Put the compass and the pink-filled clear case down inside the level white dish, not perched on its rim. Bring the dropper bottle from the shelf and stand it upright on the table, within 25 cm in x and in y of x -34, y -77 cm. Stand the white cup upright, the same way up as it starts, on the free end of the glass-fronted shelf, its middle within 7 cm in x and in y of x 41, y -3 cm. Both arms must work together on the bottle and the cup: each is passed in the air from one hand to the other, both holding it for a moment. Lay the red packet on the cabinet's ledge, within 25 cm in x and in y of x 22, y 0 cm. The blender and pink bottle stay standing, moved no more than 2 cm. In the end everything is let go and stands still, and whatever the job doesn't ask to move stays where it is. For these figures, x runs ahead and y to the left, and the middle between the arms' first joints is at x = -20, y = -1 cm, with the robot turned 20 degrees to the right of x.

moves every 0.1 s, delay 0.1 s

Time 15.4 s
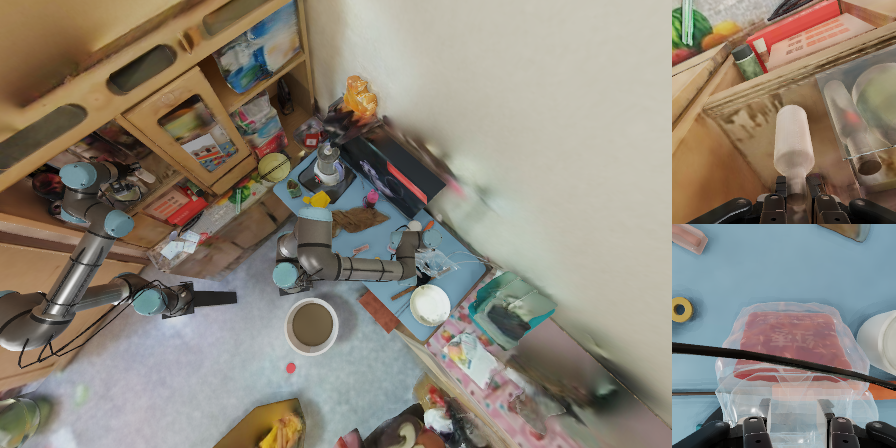C574 R597822308502600503566496575039 L293742377481584551406500466018

R435433518499493500490 L533495425500530500490
R417443521499491500490 L517497416500538500490
R403453524499489501490 L500499412500545500490
R395459526499488501490 L488500409500549500490
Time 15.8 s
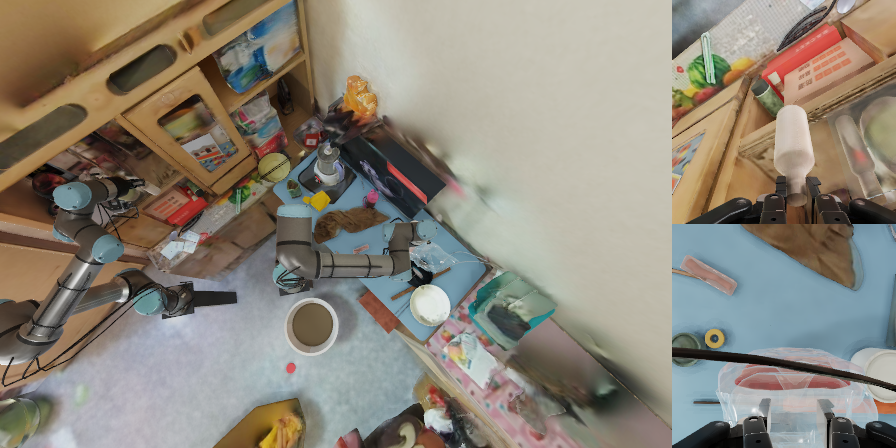C574 R584805312503600503562496578039 L303740360493584554401500488018

R391464529498487501490 L481501409500552500490
R389467531498487501490 L476501408500553500490
R388469534498486501490 L475500408501553500490
R388471536499486501490 L475500407501553500490
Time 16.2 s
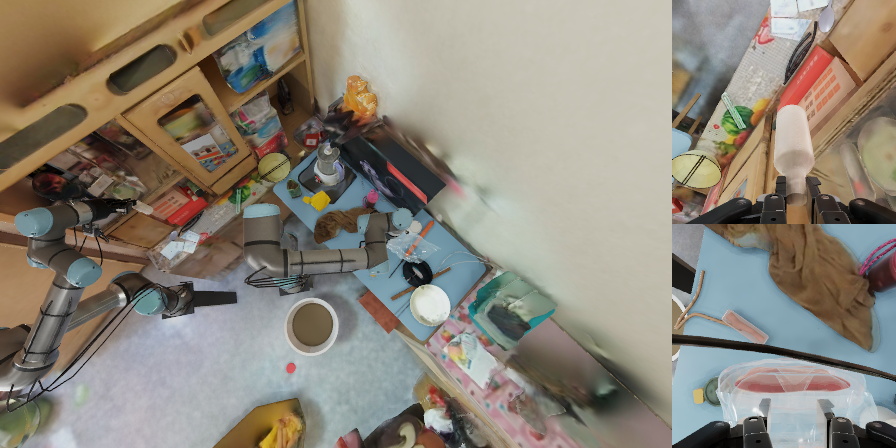C574 R558795319502600502554498584039 L298740338516584551405500530018

R389474540499486501490 L477499415501548499490
R389476542499487501490 L480499423501544499490
R391479547499487501490 L486498445501531499490
R392481550499487501490 L492497465501520499490
